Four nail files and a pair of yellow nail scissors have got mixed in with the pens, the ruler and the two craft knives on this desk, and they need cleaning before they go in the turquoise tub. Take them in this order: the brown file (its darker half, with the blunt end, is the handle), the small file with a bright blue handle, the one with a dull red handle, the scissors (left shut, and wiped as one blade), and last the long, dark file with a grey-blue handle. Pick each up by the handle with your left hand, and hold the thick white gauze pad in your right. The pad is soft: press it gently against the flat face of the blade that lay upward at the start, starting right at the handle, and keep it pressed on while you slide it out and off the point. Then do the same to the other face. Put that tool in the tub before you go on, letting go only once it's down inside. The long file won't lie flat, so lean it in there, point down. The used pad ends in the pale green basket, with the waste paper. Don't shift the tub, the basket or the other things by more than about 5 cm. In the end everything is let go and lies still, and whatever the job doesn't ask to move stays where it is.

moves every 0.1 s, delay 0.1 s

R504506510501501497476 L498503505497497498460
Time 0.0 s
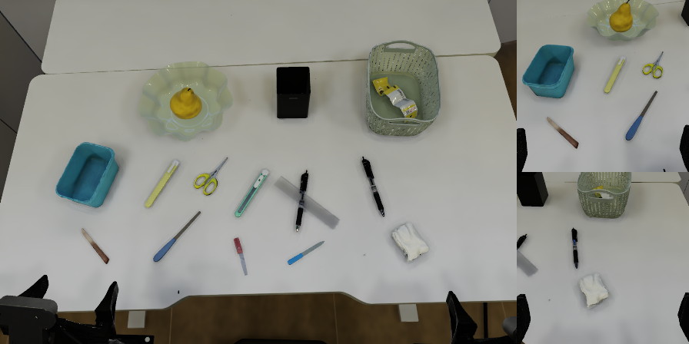C566 R578664271494550586600502506100 L426664273503553585600506493100

R509512520502501494476 L495507509495494497460
R510511526499502492487 L492513516490489494460
R509507526495502492500 L489518522487486492460
R505503525489501493500 L487522524484484491473
R502502524485501494500 L486523524483484491490
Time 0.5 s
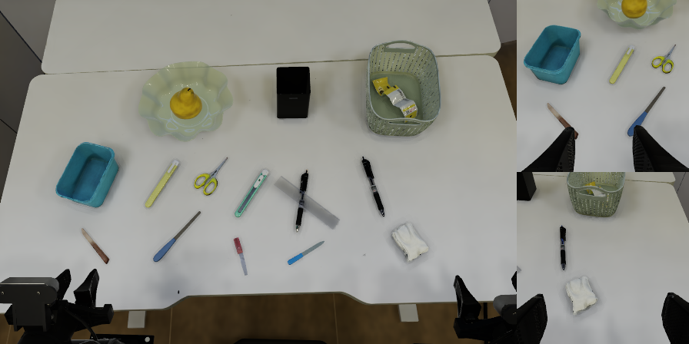C566 R580668279499556583600494505077 L424669279497565576600498506027

R503507510497500497500 L486524523483484491500
R504513497511500499500 L486525522483484491500
R506510503511500497500 L486528521483484492500
R507501516506500493500 L486529520483484492500
R510496524508501490500 L486531519483483492500
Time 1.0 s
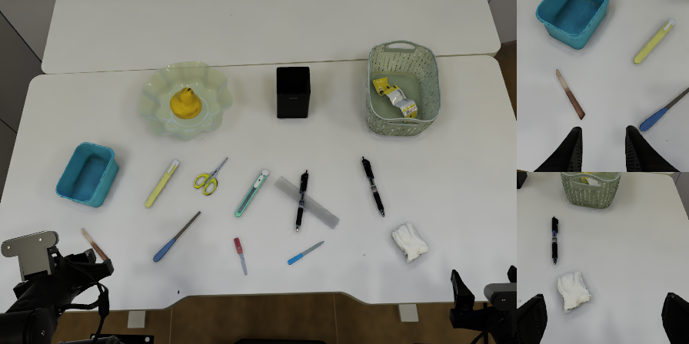C566 R582672282502554584599490505077 L419679288490583555595492529026

R511499525511502489500 L485532518483483493500
R508494530513500486500 L484533518484483493500
R505486536514498483500 L484534518485483494500
R500484540514494481500 L484535517486483494500
R496488540512491480500 L484537515487482495500
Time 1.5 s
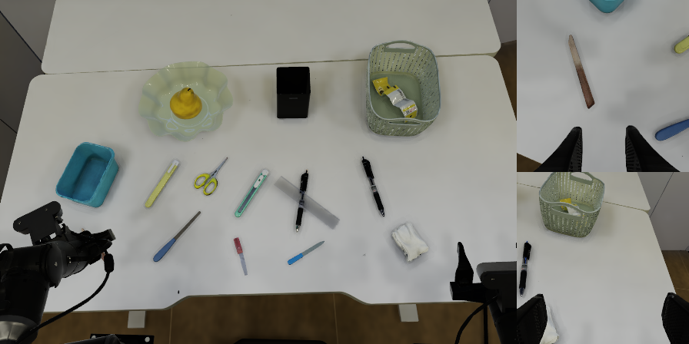C566 R585668294510538592596472502077 L413695294489595528585494552026

R494509532501491485500 L486532512490485496500
R493527524491493490500 L488527509492487497500
R495531515488496494500 L491519507495491498500
R495537510486496497500 L493514505496493499500
R494540508485495498500 L494511504497494499500
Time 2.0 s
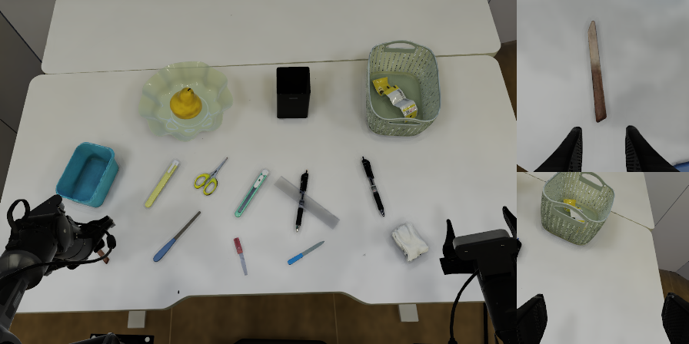C566 R583676304506544590590459514077 L409706297490599513575499566026

R494539507486495499500 L495509504498495499500
R492540504486494501500 L497505503499497499500
R490542501485493503500 L498502503
R490538500487493503500 L499501503
R487537496487492507500 L499500502
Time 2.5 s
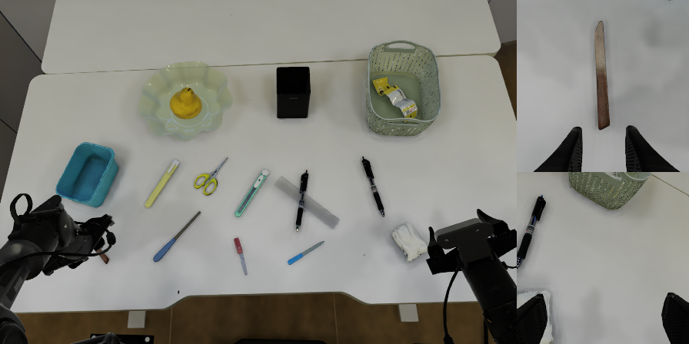C566 R580692306499562579589465528077 L408708297490599511573500568026

R485535494487492509500 L499500502
R484532493488492509500 L499500502
R484527493490493510500
R486522494491494510500
R486519494492495509500
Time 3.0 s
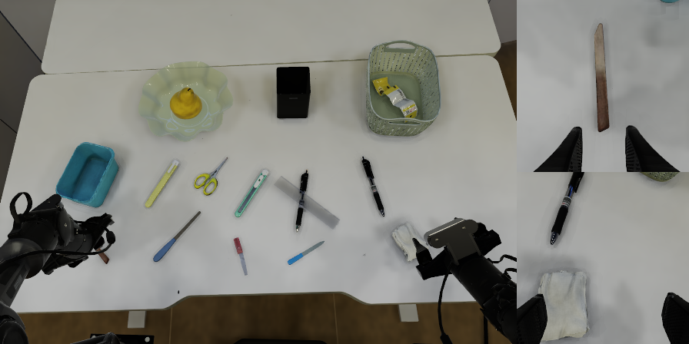C566 R576703305485571568589481540077 L408708298490599511573500568026

R488515494494496507500
R490511496495497507500
R492509496496497506500
R492509496496497506500
R492508497496497506500
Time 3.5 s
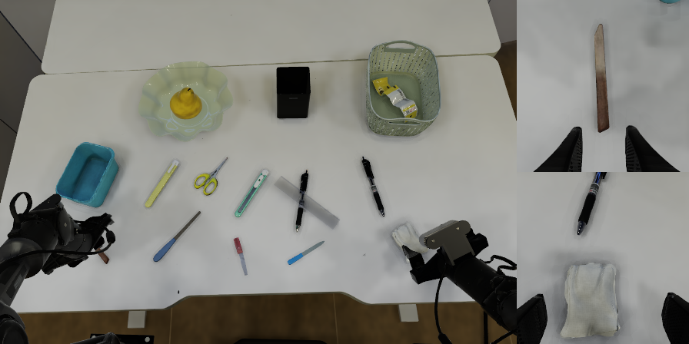C566 R572708303475574562589491545077 L408708298490599511573500568026

R492508497496498506500
R492507497497498506500
R495504499498499504500
R497502499499499503500
R498502499
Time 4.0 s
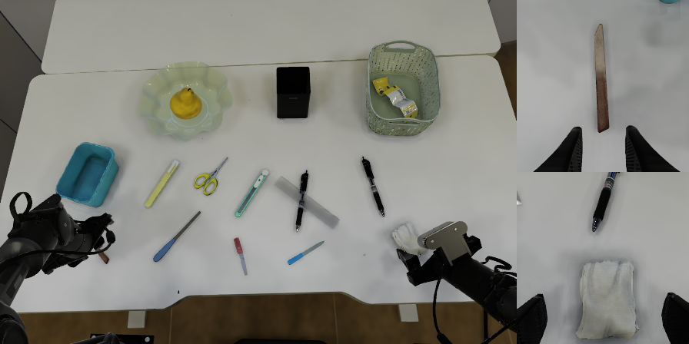C566 R570710302470575559588498547077 L408708298490599511573500568026

R498501499
R498501499
R499502499
R499501500
hold
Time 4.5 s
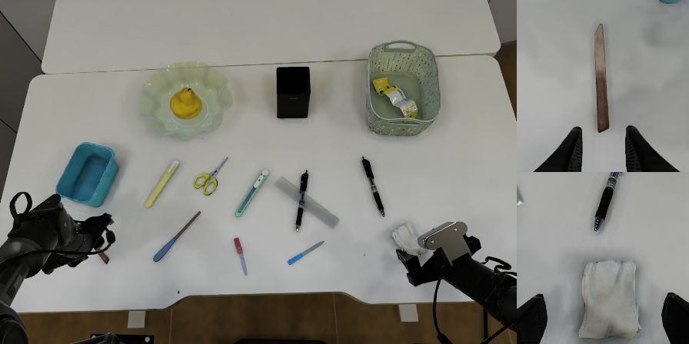C566 R569710302469575559588500547077 L408708298490599511573500568026

hold
hold
hold
R501505500 L501508500497500498500
R503510499500501501500 L501516499494500495500
R505515499500502500500 L502522499492500493500
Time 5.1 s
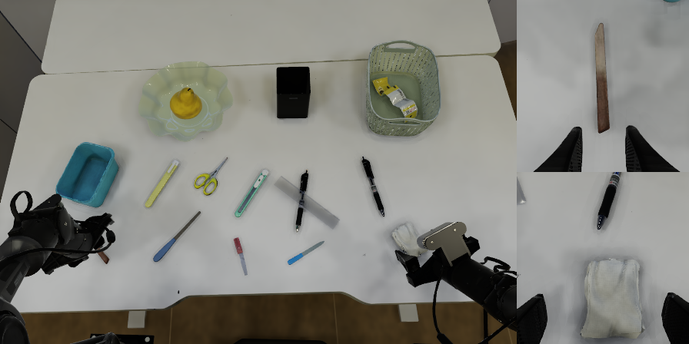C566 R569712302468575558588500548077 L408711297492599508572500569026

R506519497 L503524499492500492500
R505519495 L502522499495501494500
R504517496500502499500 L502520500497501496500
R502516496 L501518500
R501515496 L501518498
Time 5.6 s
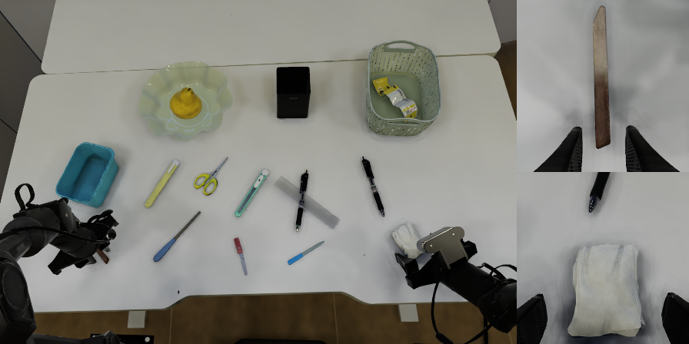C566 R571719302469575559589501546076 L408720298500600500572500570026

R501514497 L502516494497501498500
R501512496 L504514489495501498500
R501507496500500499460 L505509489495501498493
R501506494498500498460 L504506491496501498493
R502506493497501498460 L504506490496501499489
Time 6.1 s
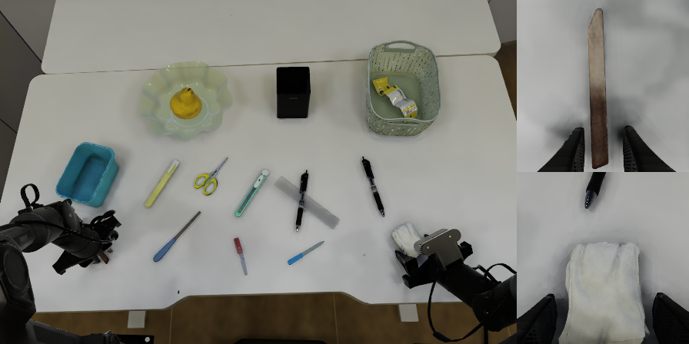C566 R571722303468572561589500546043 L408723298501600500571499571020

R502506492496501498460 L503506490496502499492
R502506492496500498464 L503506489496502499491
R502506492496500498464 L503506489496502499495
R502506492496500498464 L503506488496502499500
R501505493497500498490 L503506488496502499500
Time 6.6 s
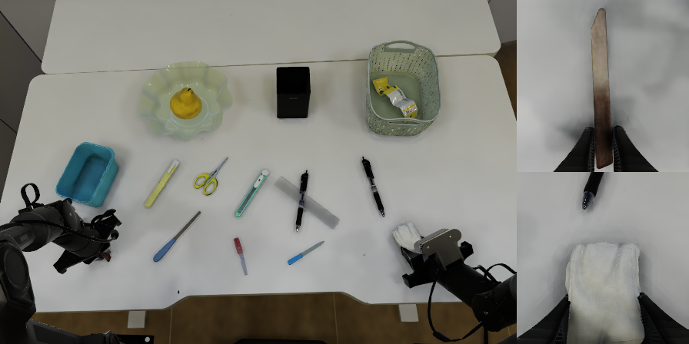C566 R571722304469572562589500545037 L409723299501600500571499571010

R501505493497500498490 L503506488495502499500
R501496493497500499490 L502493491497502499490
R501487494497500499490 L502480492498502500490
R493472495501498497490 L513467495500508498491
R483457501507495495490 L523459500502515497491
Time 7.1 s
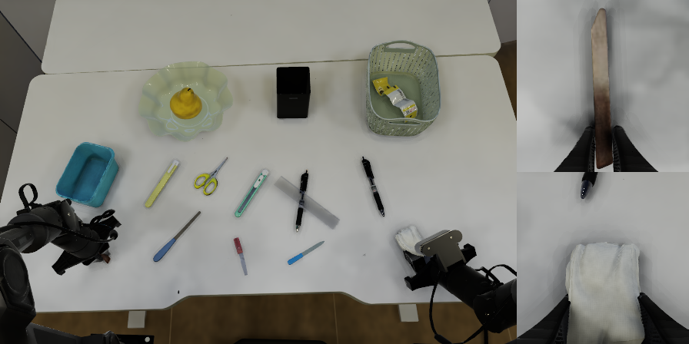C566 R572719301473576559589497545037 L409719297501600499572500569010

R473455503512493496490 L528466502502518495491
R468459502513492497490 L531476501502518494491
R467463502514492499490 L529484500501517494491
R466463503512495503490 L528486501502516494491
R465463504510497507490 L528487501502516494491
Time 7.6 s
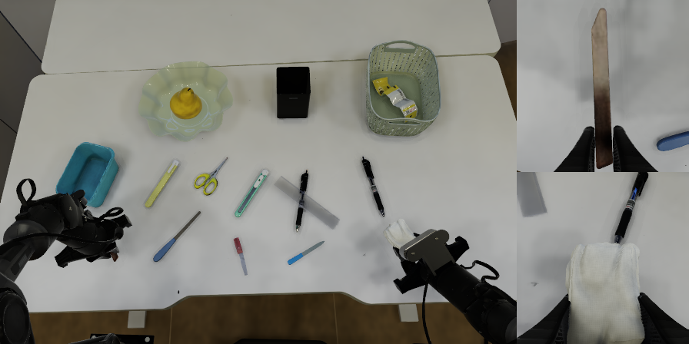C566 R561705300471570566583485553037 L420710297508600499586494551010

R464462505509497509490 L528487502502516494491
R473468508508498508490 L520489502502512496491
R471467508505499510490 L520489501502512496491
R467464508502500513490 L522488501502513495491
R461459508500501515490 L526487501502516494491
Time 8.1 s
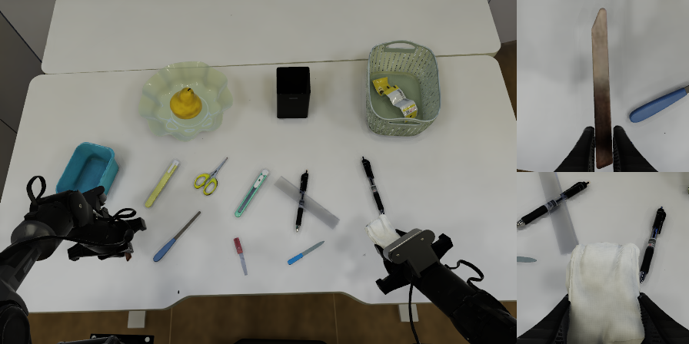C566 R550696300464566566583490555037 L428708297514599498593488536010

R459458507496503518490 L531485501502518492491
R458459506493505519490 L534484501502520491491
R467467505495504516490 L527486501502516493491
R468469505493505516490 L529486500502517492491
R466470504490506516490 L533485500502519491491
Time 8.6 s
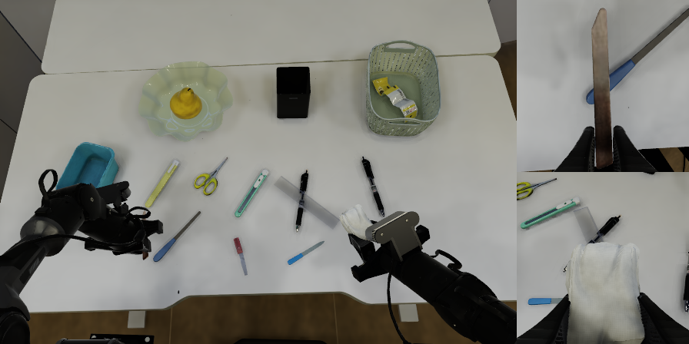C566 R537686301456565561586511550037 L438704297522597495597479515010

R463469504486507517490 L538483500501522490491
R463470504484507517490 L540483499501523489491
R464473504484506517490 L540484498500524489491
R465475503484505516490 L540484497500524488491
R466475504484505516490 L541484497500524487491
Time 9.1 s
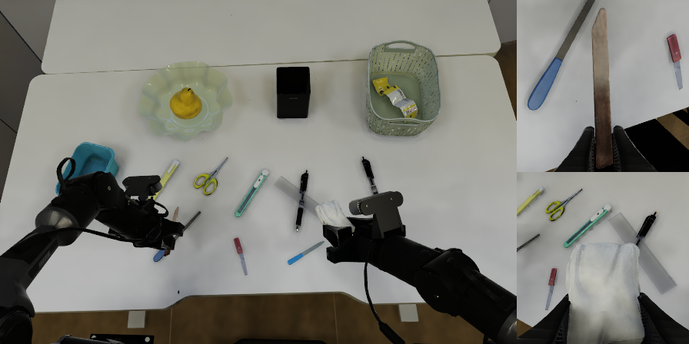C566 R524679301448570548585540534037 L452699297532594488593466486010

R467476504484505516490 L541483497500523487491
R469477505484505515490 L540483496500523487491
R470478505484505515490 L540483496500523487491
R471479506484505515490 L537484496500521487491
R472480507484504515490 L534485496500519488491
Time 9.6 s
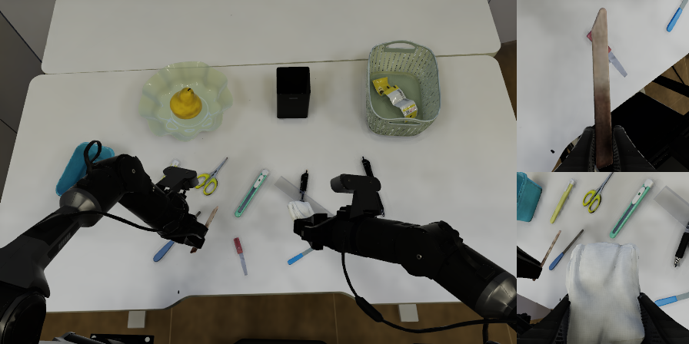C566 R511674300437571532577562515037 L467694297541588477578452460010

R473481507484504514490 L528486495500516490491
R473482507484504514490 L524488495500513491491
R473483506483504514490 L516490495499509494491
R474483507483503515490 L510492496499505496491
R476484507484503514490 L506494496500503497491
